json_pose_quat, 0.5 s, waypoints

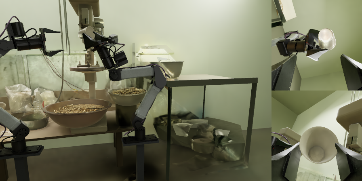R 36 -61 598, 1 39 92, 69 -67 28, 63. L 70 97 563, 44 -89 15, -18 7 98, 86. Camera -976 -91 474, 96 -20 -18, -21 -98 -1
{"right": {"position": [0.036, -0.061, 0.598], "rotation": [0.362, -0.079, -0.183, -0.911], "gripper": 0.063}, "left": {"position": [0.070, 0.097, 0.563], "rotation": [0.724, 0.644, 0.106, 0.221], "gripper": 0.086}}

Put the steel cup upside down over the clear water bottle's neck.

{"right": {"position": [0.023, -0.065, 0.597], "rotation": [0.360, -0.050, -0.191, -0.912], "gripper": 0.023}, "left": {"position": [0.050, 0.061, 0.565], "rotation": [0.715, 0.668, 0.129, 0.160], "gripper": 0.087}}
